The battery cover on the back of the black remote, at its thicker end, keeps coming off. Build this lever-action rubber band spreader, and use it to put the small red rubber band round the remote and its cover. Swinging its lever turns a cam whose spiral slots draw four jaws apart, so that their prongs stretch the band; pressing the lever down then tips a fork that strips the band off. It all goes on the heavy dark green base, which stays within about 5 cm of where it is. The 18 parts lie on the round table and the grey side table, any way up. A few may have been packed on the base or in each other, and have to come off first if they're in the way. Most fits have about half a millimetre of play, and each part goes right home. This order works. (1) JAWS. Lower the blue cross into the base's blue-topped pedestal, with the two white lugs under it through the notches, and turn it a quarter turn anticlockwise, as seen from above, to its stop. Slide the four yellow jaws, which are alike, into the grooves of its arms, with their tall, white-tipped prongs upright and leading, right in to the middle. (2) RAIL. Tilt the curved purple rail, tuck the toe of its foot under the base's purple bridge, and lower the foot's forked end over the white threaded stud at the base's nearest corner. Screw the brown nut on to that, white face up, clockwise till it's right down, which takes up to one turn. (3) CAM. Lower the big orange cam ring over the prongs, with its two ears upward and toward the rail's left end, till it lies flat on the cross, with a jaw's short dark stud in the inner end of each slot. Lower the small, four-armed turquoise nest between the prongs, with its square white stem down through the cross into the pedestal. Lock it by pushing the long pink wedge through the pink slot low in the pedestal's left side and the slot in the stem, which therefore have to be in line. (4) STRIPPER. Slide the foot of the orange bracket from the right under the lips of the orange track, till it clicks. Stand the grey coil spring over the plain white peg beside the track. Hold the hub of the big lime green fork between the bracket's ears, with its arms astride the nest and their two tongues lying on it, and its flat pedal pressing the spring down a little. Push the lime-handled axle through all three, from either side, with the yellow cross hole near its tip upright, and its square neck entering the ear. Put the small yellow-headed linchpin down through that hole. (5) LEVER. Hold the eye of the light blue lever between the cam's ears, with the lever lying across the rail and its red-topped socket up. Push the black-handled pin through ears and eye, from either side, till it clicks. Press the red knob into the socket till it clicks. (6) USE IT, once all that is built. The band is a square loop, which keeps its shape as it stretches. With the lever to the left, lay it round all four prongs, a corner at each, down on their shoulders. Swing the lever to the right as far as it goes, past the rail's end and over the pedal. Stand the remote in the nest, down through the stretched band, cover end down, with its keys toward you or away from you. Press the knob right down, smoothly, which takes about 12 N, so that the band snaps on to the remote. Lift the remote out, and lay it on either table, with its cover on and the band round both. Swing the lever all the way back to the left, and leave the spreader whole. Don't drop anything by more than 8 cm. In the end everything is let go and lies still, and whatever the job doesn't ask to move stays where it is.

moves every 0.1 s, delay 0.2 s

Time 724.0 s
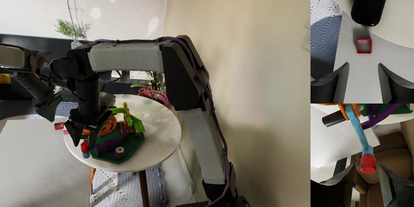C533 R464617366500600502596501471041 L417638424544587522542502409052

R532466496498500494500 L500512501
R546479499497500493500 L500513499
R556488501497500493500 L500513498
R542494501498500494500 L500512498
R539500500498499496500 L500508498
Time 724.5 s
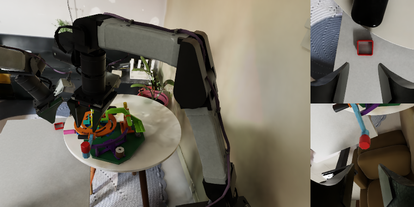C533 R469600367497600504596504471041 L417640424544587523542503409052

R539507501498498496500 L500503499
R544510503498498496500
R530504507
R522505506
R517508504
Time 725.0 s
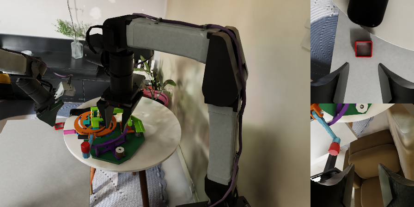C533 R485599367502600501595498470041 L417643424544587521542501409052

R518511504
R514508505
R511506505
R508506504
R507506503
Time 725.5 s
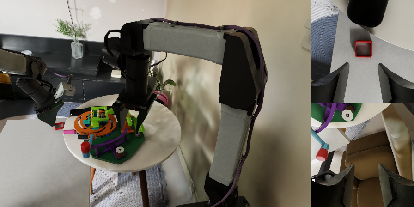C533 R495601369502600501596499471041 L417643423544587521542501409052

R506506502
R506505502
R507505502
R505504502
R502503502
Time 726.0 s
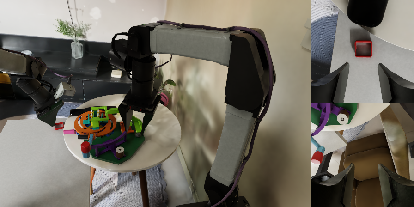C533 R499602369501600502596499471041 L417643423544587521542501409052

R499503501
R499503501
R499503501
R499503501
R500503501
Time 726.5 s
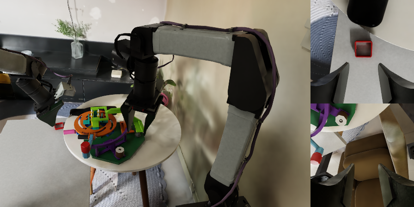C533 R500603370501600502596500472041 L417643423544587521542501409052

R500502500
R500502500
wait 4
L504505502
L507510503
L506511502
L507514504
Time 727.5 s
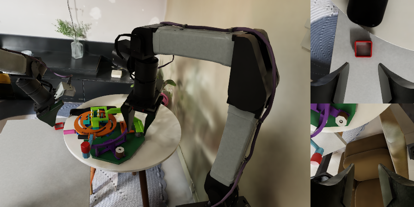C533 R500603370501600502596500472041 L417644423544587521542501409052

L509516505
L510518506
L509518504
L508521503498500499500
L507522503
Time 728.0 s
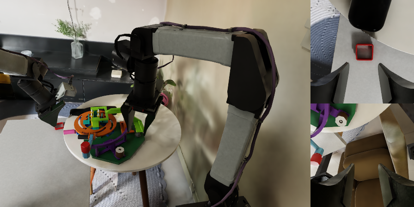C533 R500603370501600502596500472041 L419644424544587523543502410052

L508522503
L509521504
L509518505
L508515504
L506513504
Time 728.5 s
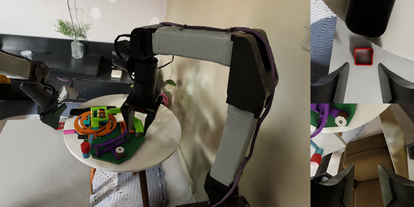C533 R500603370501600502596499472041 L420648425544587522543501410052

L505512504
L505512503
L505512504
L505510503
L504504504
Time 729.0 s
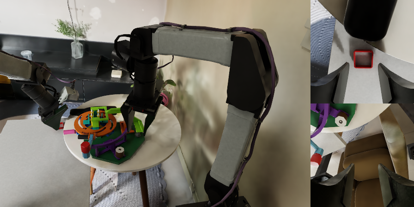C533 R500603370501600502596499472041 L420650425544587522543501410052

L503502503
L502502502
L501502501
L500502499
L500502499
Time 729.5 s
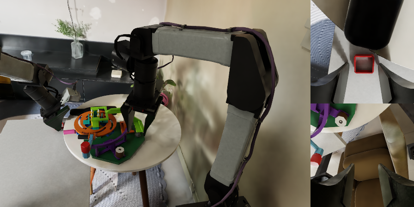C533 R500603370501600502596499472041 L421651426544587522543501410052

L500502498
L500502498
L500502498
L500502498
L500502498
L500502498
L500503498500500500493
L500504498500500500493
L500503498500500500460
L499503497499500500460
L498503498500500501468
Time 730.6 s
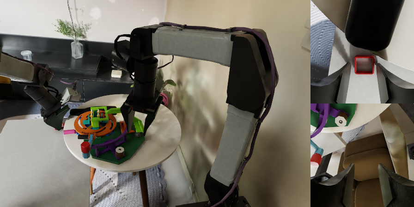C533 R500603370501600502596499472041 L422651426545586522543501410039

L498503498499500501468
L498504497499500501468
L498503497
L499503497
L498503498
L498504497
L498503497
L498503497
L499503498
L498503498
L498503497
L498503497
L498503498
L498503497
L498503497
L497484498
L495465499500500500490
L494448499
L493430500
L499413503
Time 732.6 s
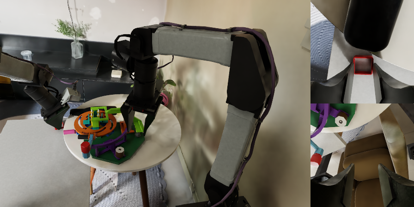C533 R500603370501600502596499472041 L422650425545587521543499410033

L500423502504500500490
L504416498504501500490
L522417490503504500490
L522429491503504500490
L535426486503506500490
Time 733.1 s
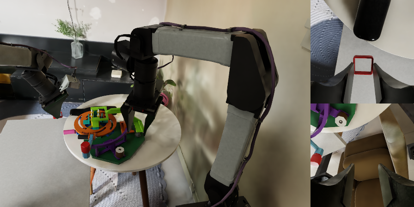C533 R500603370501600502596499472041 L422636427545587519542498409033

L535431483503506500490
L535432482503505500490
L535435480503505500490
L524441483503503499490
L522441482504502499490
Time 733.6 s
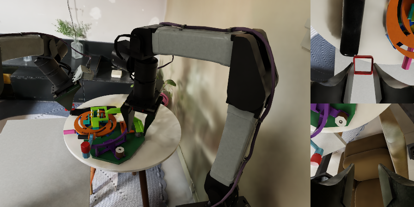C533 R500603370501600502596499472041 L438624423547587514532498405033

L522440480504502499490
L528436478505503499490
L524438482506503499490
L524439479506503499490
L521442477505502499490
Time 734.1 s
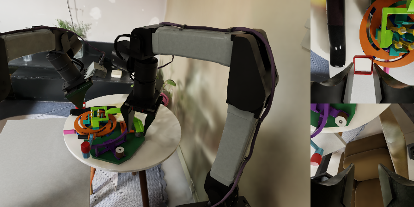C533 R500603370501600502596499472041 L450617417548587509524496403033

L520443476504502499490
L519444477505502499490
L511448483505501499490
L503459485505499499490
L499467489505498499490
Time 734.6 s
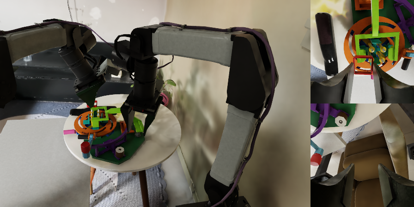C533 R500603370501600502596499472041 L460611411549587505517497401033

L499473489505498499490
L501475492506499498490
L503474495507499498490
L503472498508499497490
L503470499508499497490
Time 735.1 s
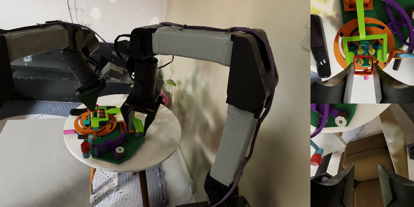C533 R500603370501600502596499472041 L462612406548588502515494401033

L503472498508499497490
L502473498507499498490
L501472498506499498490
L500471499506498498490
L498470500506498498490
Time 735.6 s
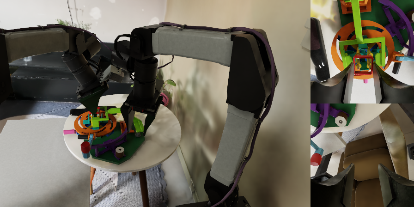C533 R500603370501600502596499472041 L464613405549587502514495401033

L498470500506498498490
L498469500506498498490
L498471500506498498490
L498476500505499498490
L499485500503499499490
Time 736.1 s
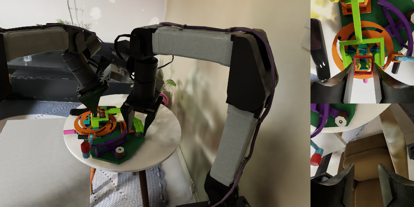C533 R500603370501600502596499472041 L464611405549587504514497401033

L499496500
L499503500
L499503500
L499503500
L499503500
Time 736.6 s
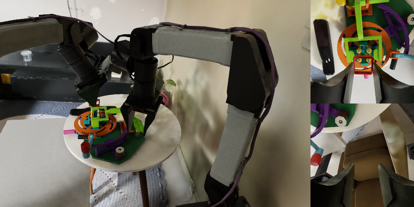C533 R500603370501600502596499472041 L464605405551586509515501401033

L499503500
L500503500
L500503500
L499503500
L500503500
L500507500
L501510500
L501512500
L501512501
L502511502
L503511503
L503508503
L503503504503500498490
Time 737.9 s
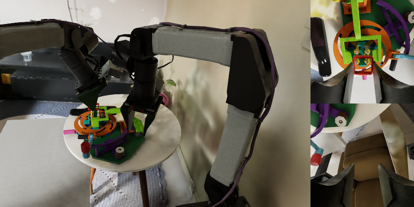C533 R500603370501600502596499472041 L463609404550587507515499401033

L503501503502500498490
L503499503
L503497503502500498490
L503497503
L502497502
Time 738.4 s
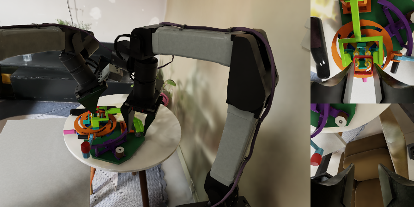C533 R500603370501600502596499472041 L463611404549587507515499401033

L502497500
L501497499
L501497499
L501496499
L501496499
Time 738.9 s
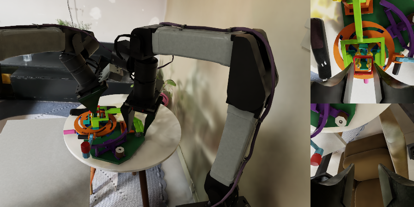C533 R500603370501600502596499472041 L464611405550586508516500401033

L501496499
L501498499
hold
hold
hold
hold
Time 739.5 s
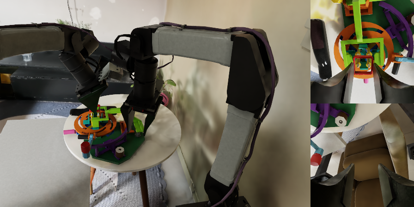C533 R500603370501600502596499472041 L464610405551586508515500401033

L500502500
L500504500
L500506500
L500506500
L500505501
L501504501
L501501502
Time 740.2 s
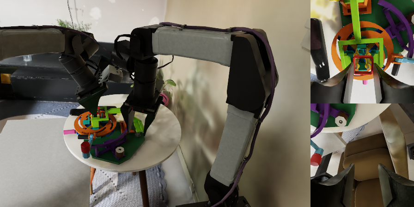C533 R500603370501600502596499472041 L464613404551586507515499401033

hold
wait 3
L500501501
L500503501
L500504501
L500505501
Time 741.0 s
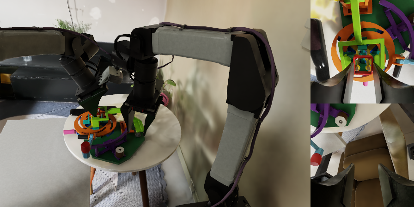C533 R500603370501600502596499472041 L464614404551586508515500401033

L500504501
L500503501
hold
hold
hold
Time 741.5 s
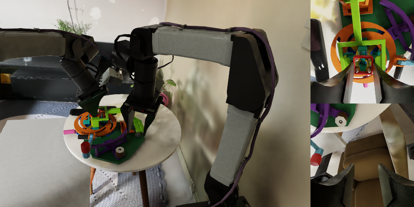C533 R500603370501600502596499472041 L464615405551586508515500401033

hold
L500501500500500500514
L500501500500500500514
L500501500500500500513
hold
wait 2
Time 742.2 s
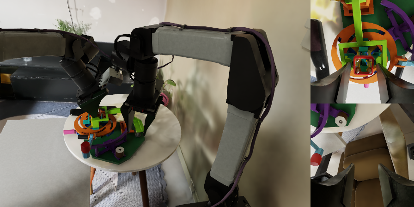C533 R500603370501600502596499472041 L464615405551586508515500401046

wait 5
L497495500
L495490500
R485500497 L492481500
R471500494500502500500 L491472499
R466500493 L490468499
R462502488498504499500 L487466499499498499500
R462501489498505499500 L485467497498496499500
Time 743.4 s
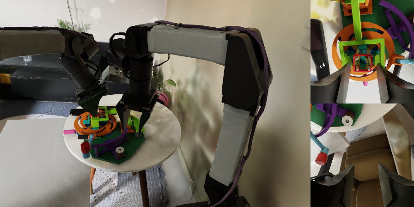C533 R495603370500600502596501472041 L464612405551585508516500401046

R467501489498506498500 L486471496497496499500
R467506488498506498500 L487479495494491498510
R467510487498506498500 L488485495491487497510
R471511488498506498500 L490489496490486497507
R469515488498505498500 L491490498490484496500
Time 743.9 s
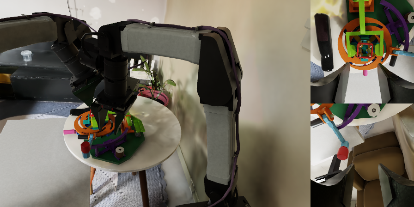C533 R479604369499600503595502469041 L460604405552585509521498402052

R466516489498505498500 L493491500489483496500
R468515490498505499500 L494494499490484496500
R481512490498504498500 L493496500489482495500
R493507492498503498500 L492499500487479495500
R497501494 L492500501485477494500
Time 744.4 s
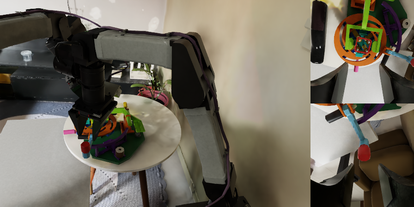C533 R466609367500600502594501466041 L458601404554584510538486409056

R498501494 L492502501484475494500
R500503494 L493503501484475494500
R501504493 L493505502484475495500
R501503494 L494504504485475495500
R501503494 L494503506485475495500
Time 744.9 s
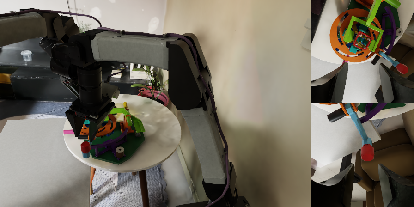C533 R464609367500600502593501464041 L455602404555583510560469426056

R502502496 L494504507485474495500
R502501498 L495505508485474496500
L495508509484474496500
L495509509484475497500
L494511511483474498500
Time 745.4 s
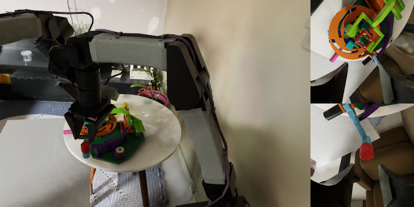C533 R464610365501600501593499463041 L453601405556582513577455454056

L494514512483474498500
L493516513483474499500
L492518515482474500500
L492520516482474500500
L491520516482474501500
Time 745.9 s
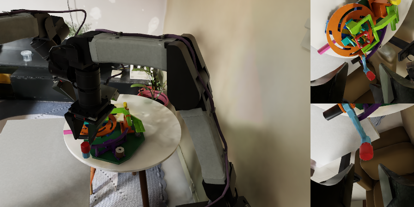C533 R464610365501600501593499463041 L453600405555582514583446486056

L490519514482473501500
L490517514482473502500
L489517514482473502500
L489519514481473502500
L489520513480473502500
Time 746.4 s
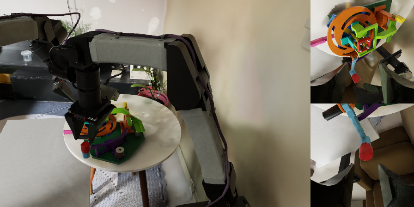C533 R464610365501600501593499463041 L452602408553584515581445521056

L488520512480474502500
L488521511480474502500
L488521510479474502500
L488521510479473502500
L489521510479473502500
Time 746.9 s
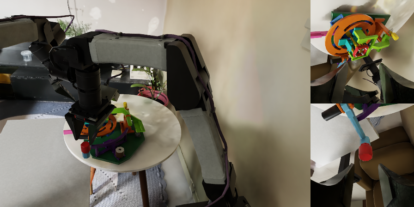C533 R465610365502600501593499463041 L451604412550585514569450553056

L489522510479473502500
L489523511479473501500
L488524511479473501500
L488525511479473501500
L489525512479474501500
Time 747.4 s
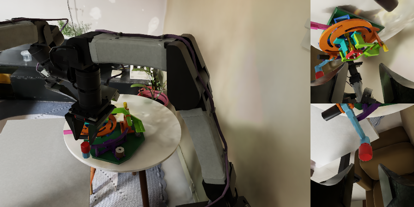C533 R465610365502600501593499463041 L450606415549586512548462579056

L489526513479474501500
L490527514479474501500
L490529514478473501500
L491529513481477501500
L492529512484482501500
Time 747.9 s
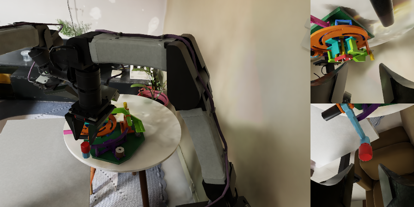C533 R465610365502600501593499463041 L449609419548587510521477595056

L492527510487486501500
L493526510490489502500
L493524509491490502500
L493524510492491501500
L494524511493492501500
